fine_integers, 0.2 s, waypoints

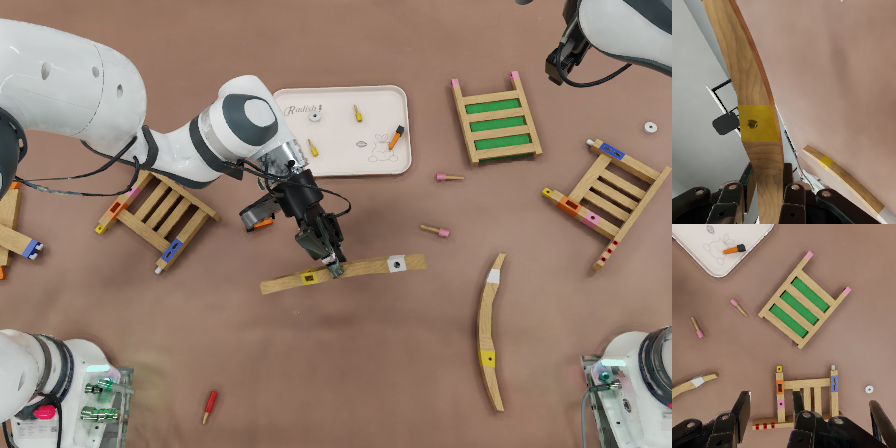R 406 -326 374, 3 -11 -99, 75 -66 10, 37. L 169 19 156, -80 -47 -38, 55 -31 -78, 22. Camera -82 7 1034, 35 2 -94, -1 -100 -2
40639,-32609,37441,27611,12468,-193,3671,16931,1877,15603,-17426,-16746,15796,2237

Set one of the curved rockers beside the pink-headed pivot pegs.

38516,-29886,36079,26046,14650,381,3658,19587,237,16183,-14624,-17556,16696,21
